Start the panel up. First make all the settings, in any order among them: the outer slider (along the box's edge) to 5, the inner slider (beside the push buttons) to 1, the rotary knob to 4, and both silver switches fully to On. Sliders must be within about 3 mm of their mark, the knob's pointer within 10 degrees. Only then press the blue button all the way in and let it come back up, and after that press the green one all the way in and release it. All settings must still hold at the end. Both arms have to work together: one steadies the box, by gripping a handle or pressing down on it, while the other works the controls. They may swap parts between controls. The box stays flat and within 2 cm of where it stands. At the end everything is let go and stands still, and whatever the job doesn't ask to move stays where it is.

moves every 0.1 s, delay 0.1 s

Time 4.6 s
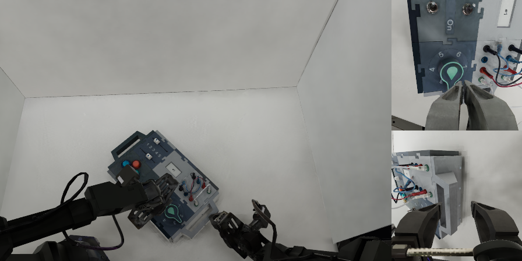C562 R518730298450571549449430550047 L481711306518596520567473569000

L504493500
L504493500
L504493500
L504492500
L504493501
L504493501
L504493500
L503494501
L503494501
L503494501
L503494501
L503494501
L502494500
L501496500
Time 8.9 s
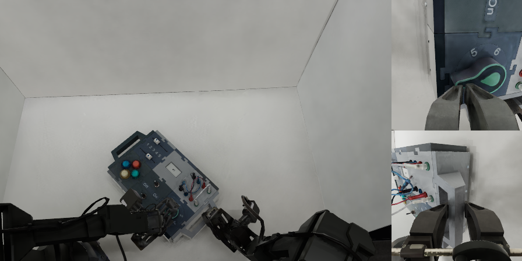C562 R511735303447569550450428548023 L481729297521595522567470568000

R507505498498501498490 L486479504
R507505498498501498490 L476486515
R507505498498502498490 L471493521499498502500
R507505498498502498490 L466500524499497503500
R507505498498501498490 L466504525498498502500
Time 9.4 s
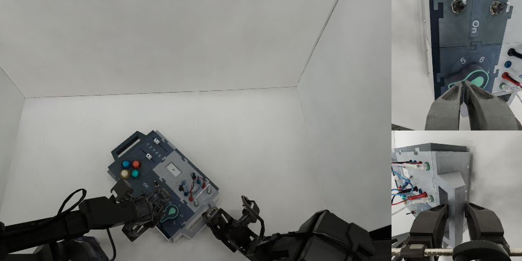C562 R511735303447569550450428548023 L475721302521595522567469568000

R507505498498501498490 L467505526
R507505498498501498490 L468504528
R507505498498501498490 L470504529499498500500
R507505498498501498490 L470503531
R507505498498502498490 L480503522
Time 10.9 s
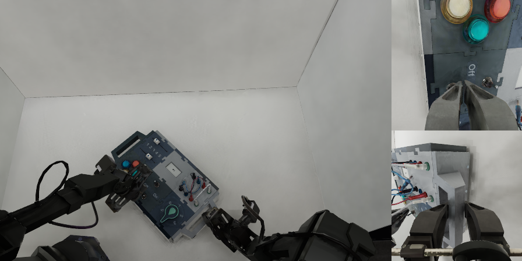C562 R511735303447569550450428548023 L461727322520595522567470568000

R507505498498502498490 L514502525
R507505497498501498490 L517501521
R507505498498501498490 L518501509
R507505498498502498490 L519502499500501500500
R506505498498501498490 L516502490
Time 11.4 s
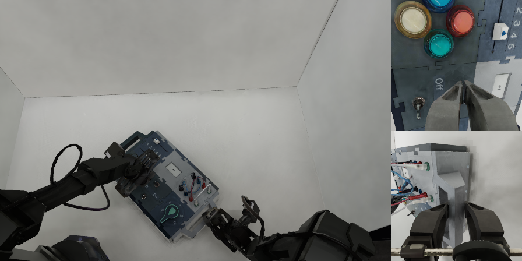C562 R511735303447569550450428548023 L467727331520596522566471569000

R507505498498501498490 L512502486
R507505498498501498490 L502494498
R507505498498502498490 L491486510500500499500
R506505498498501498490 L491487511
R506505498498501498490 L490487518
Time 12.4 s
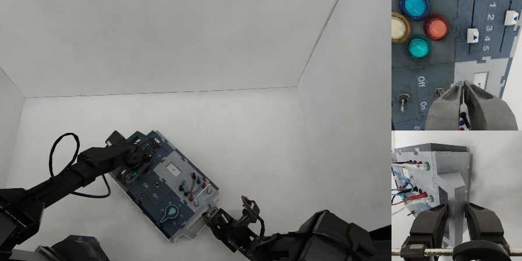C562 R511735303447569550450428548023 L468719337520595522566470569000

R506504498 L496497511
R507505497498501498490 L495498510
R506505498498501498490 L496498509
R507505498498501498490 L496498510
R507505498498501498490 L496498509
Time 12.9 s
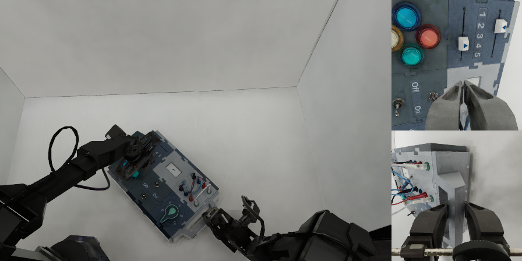C562 R511735303447569550450428548023 L467718341520595522566470569000

R506505498498501498490 L497499508
R507505498498502498490 L497500505
R507505498498501498490 L497501503
R507505498498501498490 L497500502
R507505498498502498490 L497500502
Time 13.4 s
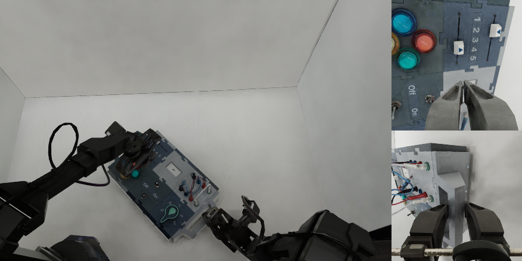C562 R511735303447569550450428548023 L467717343520596522566470569000

R506505498498501498490 L498501502
R507505498498501498490 L498501502
R507505498498501498490 L498501502
R507505498498502498490 L498501501
R507505498498502498490 L498501501
R506505498498501498490 L498501501
R507505498498501498490 L498501501
R507505498498501498490 L498501501
R506505498498501498490 L498501501
R506505498498501498490 L498501501
R506504498498501498490 L498501501
R506505498498501498490 L498500502
R507505498498501498490
R506505498498501498490
R507505498498501498490
R506505498498501498490
R507505498498502498490
R507505498498502498490 L499502510500501501500
R507505498498501498490 L497504520
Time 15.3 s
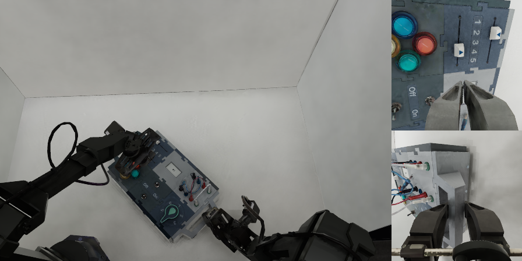C562 R511735303447569550450428548023 L466718344520596522566471569000

R507505498498501498490 L496504530
R507505498498501498490 L494504536
R506505498498501498490 L495505539
R506505498498501498490 L495505541
R506505498498501498490 L496503531
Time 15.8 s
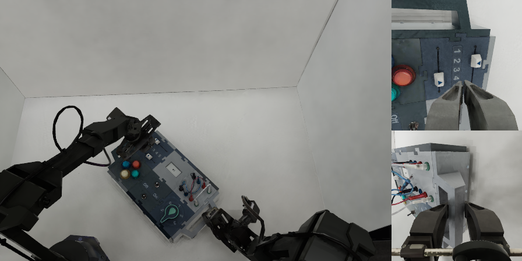C562 R511735303447569550450428548023 L465720358519596521567471568000

R506505498498501498490 L497506530
R506505498498501498490 L497512531
R506505498498501498490 L499521518499500500500
R506505498498501498490 L501526503499501500500
R506505498498501498490 L509516492
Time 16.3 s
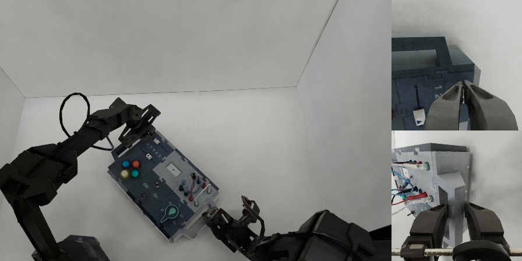C562 R511735303447569550450428548023 L464727369519596520567472569000

R506504498498501498490 L514506486
R506505498498501498490 L520500481
R506505498498501498490 L523498478
R507505498498501498490 L525496477
R507505498498501498490 L526495476
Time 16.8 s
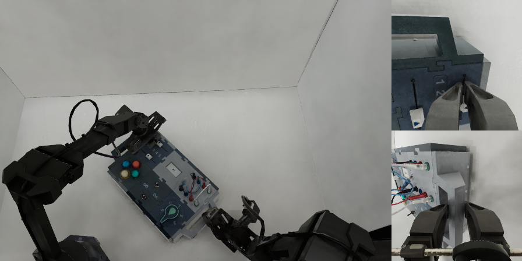C562 R511735303447569550450428548023 L468731364519596520567473569000

R506505498498501498490 L523494478502501500500
R506505498498502498490 L520494480
R506505498498501498490 L502493489
R507505498498501498490 L490492494500502499500
R507505498498501498490 L492493480
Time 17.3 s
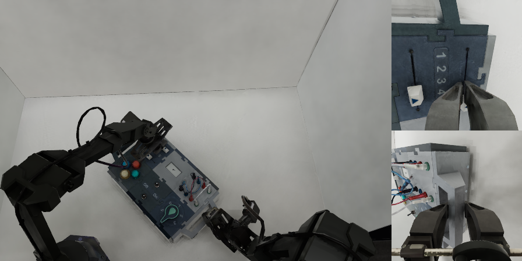C562 R511735303447569550450428548023 L473731359518596521567472569000

R506505498498501498490 L496494467
R506505498498501498490 L496495464
R506505498498501498490 L496497465
R506505498498501498490 L488499480
R506505498498501498490 L483499493
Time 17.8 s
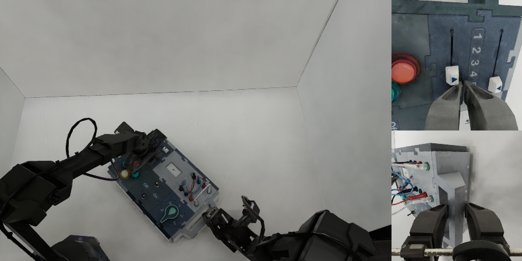C562 R511735303447569550450428548023 L469730349519596520568473568000

R506505498498501498490 L480497508
R506505498498501498490 L480496517501499499500
R506505498498501498490 L480496519
R507505498498501498490 L480497520
R506505498498501498490 L482498517
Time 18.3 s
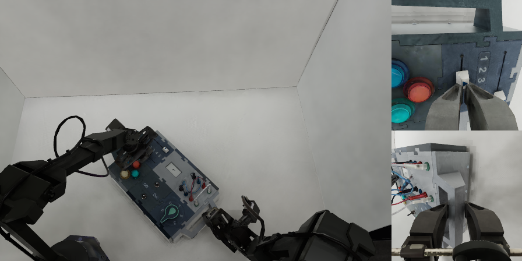C562 R511735303447569550450428548023 L461730353520596520568472568000

R507505498498502498490 L485498515
R507505498498502498490 L492493496
R507505498498501498490 L495488480
R507505498498501498490 L485486474
R507505498498501498490 L480489475
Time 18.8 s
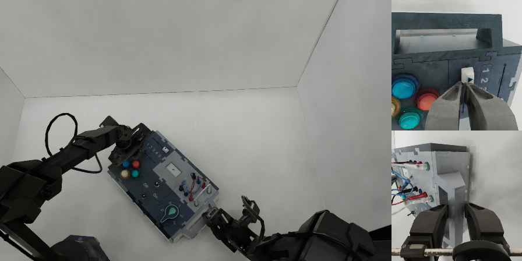C562 R511735303447569550450428548023 L457728353520596520568472568000

R506505498498501498490 L477493479
R506505498498501498490 L482495485
R506505498498501498490 L486497486
R506505498498501498490 L489498487
R506505498498501498490 L489498489
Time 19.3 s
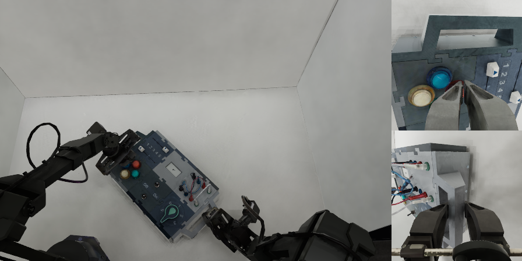C562 R511735303447569550450428548023 L449726347520596521568471568000

R506505498498501498490 L490498490
R506505498498501498490 L492498491
R507505498498501498490 L493499490
R506505498498501498490 L493499490
R506505498498501498490 L493499490
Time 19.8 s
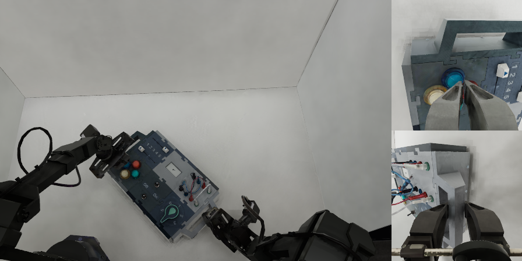C562 R511735303447569550450428548023 L445726344520596521567471568000

R507505498498502498490 L494499492
R507505498498502498490 L497499494
R507505498498501498490 L499500495
R507505498498501498490 L500500495
R507505498498501498490 L500500496
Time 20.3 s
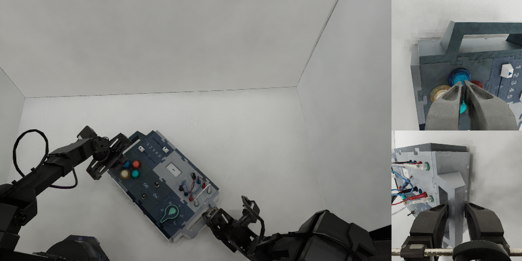C562 R511735303447569550450428548023 L444726343520596521567471568000

R506505498498501498490 L500500496
R506505498498501498490 L500500496
R506505498498501498490 L500500496
R506505498498501498490 L500500496
R506505498498501498490 L500500496
R507505498498501498490 L500499497
R506505498498501498490 L500500498
R506505498498501498490
R507505498498502498490
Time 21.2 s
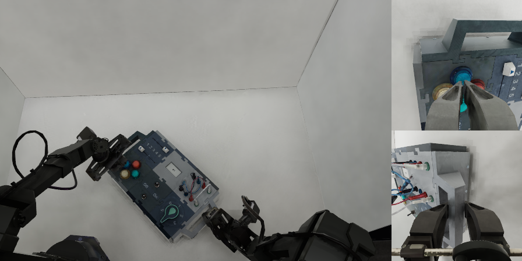C562 R511735303447569550450428548023 L444726342520596521567471568000

R507505498498502498490 L500503499
R507505498498501498490 L500506500
R507505498498501498490 L500507500
R507505498498501498490 L500509500
R506505498498501498490 L500511500
R506505498498501498490 L500510499
R506505498498501498490 L500510499
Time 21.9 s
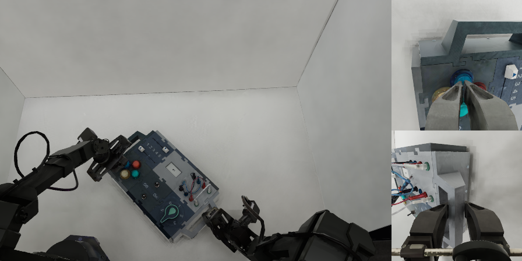C562 R511735303447569550450428548023 L444728343520596522567471568000

R506505498498501498490 L501511499
R506505498498501498490 L501512499
R506505498498501498490 L501511499
R506505498498501498490 L500511499
R506505498498501498490 L500500500500500500500
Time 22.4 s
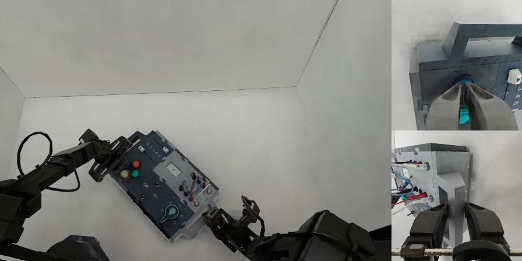C562 R511735303447569550450428548023 L444730343520595522567470568000

R506505498498501498490 L500500500
R506505498498501498490 L500502498
R506505498498501498490 L500502499
R506505498498501498490 L501500501
R506505498498501498490 L502498503
R506505498498501498490 L502497504
R506505498498501498490 L502495504
R506505498498501498490 L502492504
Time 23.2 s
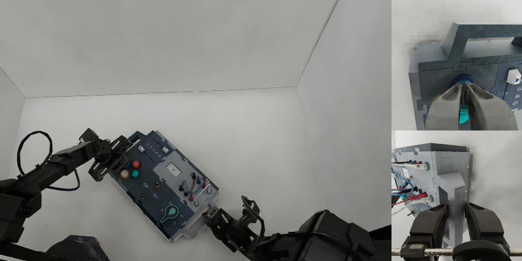C562 R511735303447569550450428548023 L444730344520596522567471568000

R506505498498501498490 L503492504
R506505498498501498490 L504491503
R506505498498501498490 L505490502
R506505498498501498490 L505491502
R506505498498501498490 L505494500500501500500
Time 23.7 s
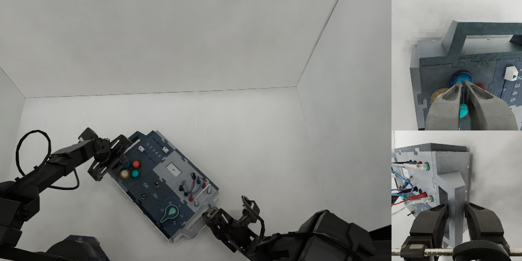C562 R511735303447569550450428548023 L444728343520596521567471569000

R506505498498501498490 L505497498
R506505498498501498490 L506498496
R506505498498501498490 L507498495
R506505498498501498490 L506499495
R506505498498501498490 L506499494
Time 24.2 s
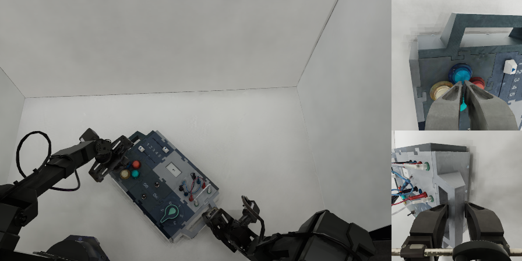C562 R511735303447569550450428548023 L446727341520596521567471568000

R506505498498501498490 L507499494
R507505498498501498490 L506500495
R506505498498501498490 L507500494
R506505498498501498490 L507500494
R507505498498502498490 L507500495
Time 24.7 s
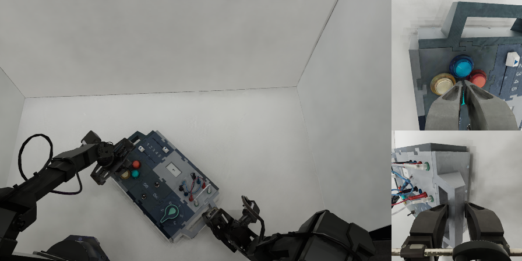C562 R511735303447569550450428548023 L447726339520596521567471568000

R507505498498502498490 L506500495
R507505498498501498490 L506500494
R507505498498501498490 L506500495
R507505498498501498490 L506500494
R506505498498501498490 L507500493
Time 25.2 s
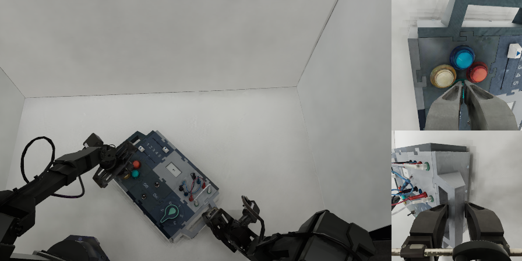C562 R511735303447569550450428548023 L449726337520596521567471568000

R506505498498501498490 L506501494
R506505498498501498490 L506502495
R506505498498501498490 L506503494
R506505498498501498490 L506503495
R506505498498501498490 L505505495
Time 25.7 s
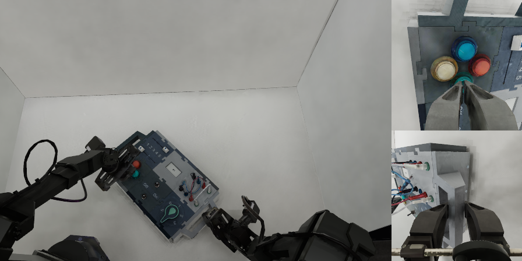C562 R511735303447569550450428548023 L451727335520596521567471568000

R506505498498501498490 L504507496499500500500
R506505498498501498490 L503506496
R506505498498501498490 L503508496
R506505498498501498490 L502511497
R506505498498501498490 L502510497
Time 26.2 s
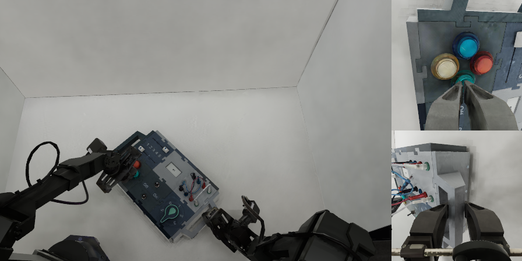C562 R511735303447569550450428548023 L452728334520596521567471568000

R506505498498501498490 L502510498
R506505498498501498490 L502511497
R507505498498502498490 L502511497
R506505498498501498490 L501513496
R506505498498501498490 L500500500500500500500
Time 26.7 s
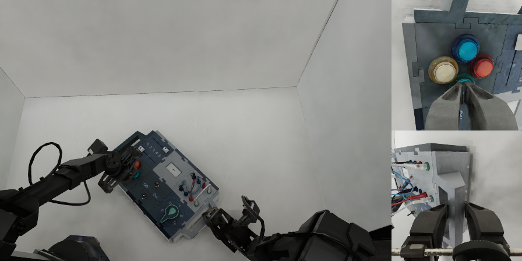C562 R511735303447569550450428548023 L453730335521595523566469569000

R507505498498501498490 L500500500
R506505498498501498490 L499502498
R507505498498502498490
R506505498498501498490
R506505498498501498490 L501491501
R507505498498501498490 L503481503499502501500
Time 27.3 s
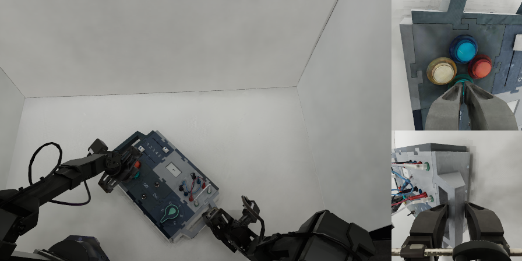C562 R511735303447569550450428548023 L452730335521595523566469568000

R506505498498501498528 L500471504500501501500
R506505498498501498529 L497466504
R506503499499502498521 L493464501
R505501500 L490465499
R507497497 L488466498
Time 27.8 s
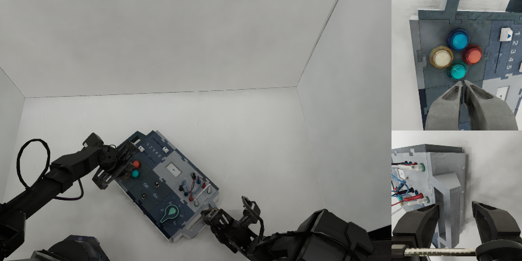C562 R512736303449571549449430549050 L451718334520596521568471568000

R508492493 L487467498
R506492494 L492477501
R508489492 L492478500
R511485490 L491475500
R510482490 L489470499
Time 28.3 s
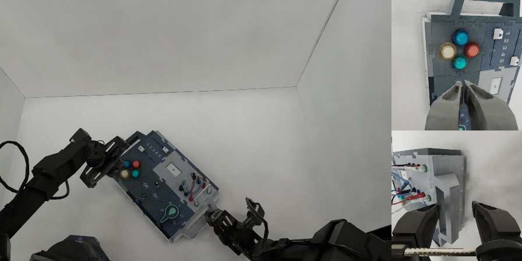C562 R515733301450571550449430550050 L446708332520596521567471568000

R509482491 L488470499
R506490495 L493479501
R503496497 L496489503
R502500498 L500495504
L500496505
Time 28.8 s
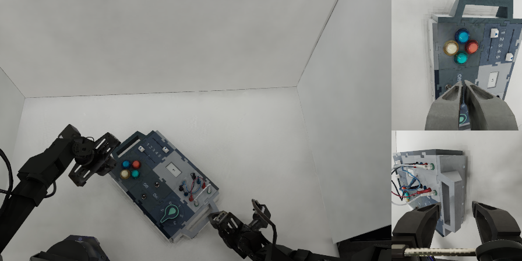C562 R517728298450571549449430550050 L443700330520596521567471568000

L500496505
L500496505
L500496505
L500496505
L500498503
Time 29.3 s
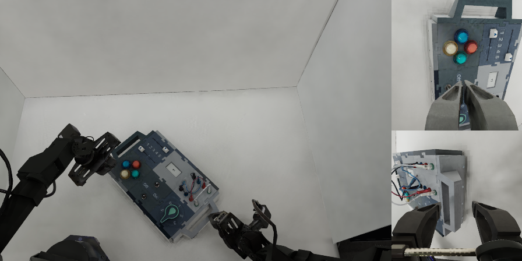C562 R517728298450571549449430550050 L443700331520596522567470568000

L500499502
hold
hold
hold
hold
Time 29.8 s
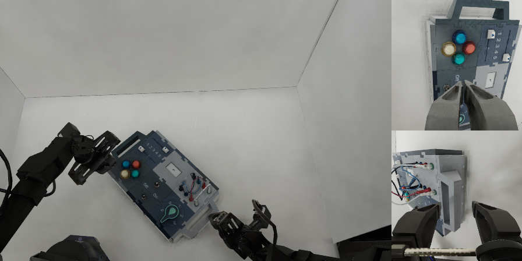C562 R517728298450571549449430550050 L443699331520595522567470568000

hold
hold
hold
hold
hold
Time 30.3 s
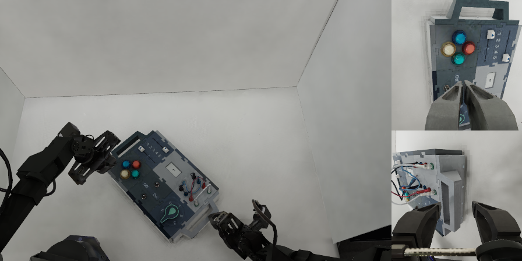C562 R517728298450571549449430550050 L443699331520595522567470568000

hold
hold
hold
hold
hold
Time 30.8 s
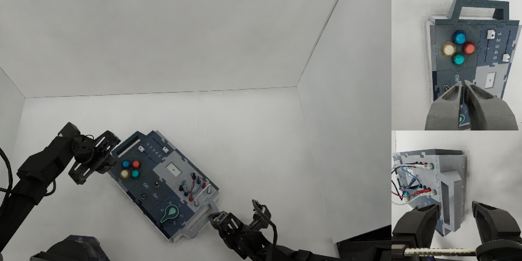C562 R517728298450571549449430550050 L443699331520595522567470568000

done
